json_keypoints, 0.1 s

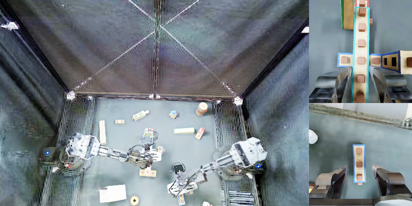R -180 -158 68, -26 -4 -97, -18 98 0, 51. L 36 24 49, 42 -7 -90, 0 -100 7, 31. Camera -220 6 1246, 44 0 -90, 3 -100 2
{"right": {"points": [-148.8, -153.0, 183.9, -173.2, -193.0, 67.9, -186.0, -123.5, 68.1]}, "left": {"points": [-14.5, 32.1, 157.4, 36.0, -1.6, 50.8, 36.2, 49.2, 47.0]}}

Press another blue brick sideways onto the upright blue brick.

{"right": {"points": [-150.6, -153.0, 171.8, -175.1, -193.2, 55.7, -188.3, -122.8, 56.2]}, "left": {"points": [-15.2, 31.5, 152.7, 34.7, 15.0, 44.3, 34.7, 35.0, 43.2]}}
